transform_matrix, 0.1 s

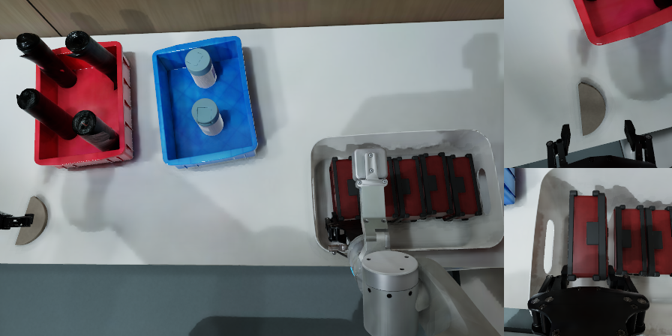R 565 -286 108, 46 5 -89, 9 -100 0, 46. L 559 326 97, 21 -4 -98, -17 -99 0, 69. Camera 459 -194 861, 25 10 -96, 4 -100 -9
right matrix: 0.882 0.094 0.463 0.565 0.081 -0.996 0.047 -0.286 0.465 -0.004 -0.885 0.108; gripper: 0.046
left matrix: 0.963 -0.172 0.208 0.559 -0.167 -0.985 -0.039 0.326 0.212 0.003 -0.977 0.097; gripper: 0.069

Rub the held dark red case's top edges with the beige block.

right matrix: 0.885 0.092 0.457 0.564 0.080 -0.996 0.046 -0.286 0.459 -0.004 -0.888 0.085; gripper: 0.000
left matrix: 0.962 -0.169 0.214 0.561 -0.165 -0.986 -0.039 0.328 0.218 0.003 -0.976 0.106; gripper: 0.071
